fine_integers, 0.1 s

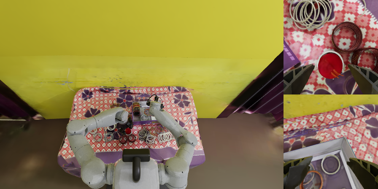R 589 -160 118, 62 -14 -77, -23 -97 -1, 72. L 377 79 38, -12 -18 -98, -85 52 1, 68. Camera -99 -5 1279, 56 -2 -83, -1 -100 3
58873,-16015,11776,28763,-3389,10319,7204,37744,7881,3782,14469,-25675,1448,6769

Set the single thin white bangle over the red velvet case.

58876,-16023,11776,28758,-3380,10345,7106,37559,8796,8410,14490,-25719,1521,6758
